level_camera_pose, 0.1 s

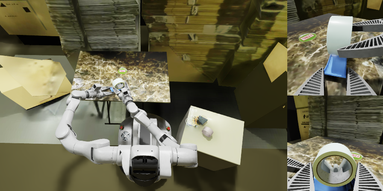R -211 1238 786, -43 26 87, 90 0 44, 108. L -284 1292 765, 67 56 49, 60 0 -80, 54. Camera 1311, 0 88 48, 100 0 0
R447809447457526587590500544108 L429823441567556549560500420054

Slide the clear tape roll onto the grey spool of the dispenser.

R447809447457526587590500544099 L429823441567556549560500420034
